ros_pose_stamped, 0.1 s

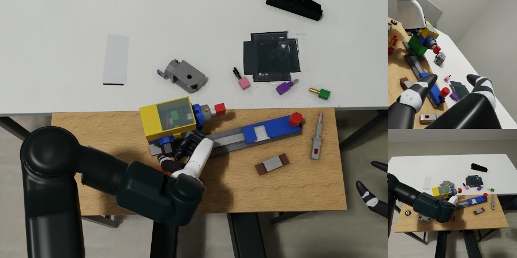R 335 -299 228, 56 82 -5, 67 -42 61, 40, tips 9 66 189, 25 125 187, 7 87 132, -14 98 127, -34 112 121. L 398 96 116, 43 58 -69, 41 -81 -42, 43, tips 10 95 187, 0 143 196, 15 94 146, 37 102 140, 57 114 131. Camera 180 39 1017, 29 0 -96, 1 -100 0
right_pose: {position: {x: 0.3348, y: -0.2992, z: 0.2277}, orientation: {x: -0.498, y: -0.527, z: -0.680, w: 0.108}}
right_gripper: {position: 0.0404}
right_thumb: {thumb_x: 0.0090, thumb_y: 0.0665, thumb_z: 0.1889}
right_index: {index_x: 0.0248, index_y: 0.1250, index_z: 0.1873}
right_middle: {middle_x: 0.0071, middle_y: 0.0872, middle_z: 0.1317}
right_ring: {ring_x: -0.0144, ring_y: 0.0981, ring_z: 0.1269}
right_little: {little_x: -0.0338, little_y: 0.1121, little_z: 0.1209}
left_pose: {position: {x: 0.3978, y: 0.0963, z: 0.1163}, orientation: {x: -0.908, y: -0.141, z: -0.280, w: 0.278}}
left_gripper: {position: 0.0435}
left_thumb: {thumb_x: 0.0096, thumb_y: 0.0953, thumb_z: 0.1867}
left_index: {index_x: -0.0004, index_y: 0.1430, index_z: 0.1959}
left_middle: {middle_x: 0.0152, middle_y: 0.0941, middle_z: 0.1460}
left_ring: {ring_x: 0.0370, ring_y: 0.1019, ring_z: 0.1396}
left_little: {little_x: 0.0571, little_y: 0.1136, little_z: 0.1314}

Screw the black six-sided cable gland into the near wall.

right_pose: {position: {x: 0.3349, y: -0.2993, z: 0.2278}, orientation: {x: -0.498, y: -0.528, z: -0.680, w: 0.108}}
right_gripper: {position: 0.0455}
right_thumb: {thumb_x: 0.0089, thumb_y: 0.0671, thumb_z: 0.1888}
right_index: {index_x: 0.0247, index_y: 0.1246, index_z: 0.1872}
right_ring: {ring_x: -0.0144, ring_y: 0.0982, ring_z: 0.1268}
left_pose: {position: {x: 0.3764, y: 0.0880, z: 0.1343}, orientation: {x: -0.937, y: -0.133, z: -0.247, w: 0.209}}
left_gripper: {position: 0.0500}
left_thumb: {thumb_x: 0.0097, thumb_y: 0.0960, thumb_z: 0.1862}
left_index: {index_x: -0.0002, index_y: 0.1422, index_z: 0.1959}
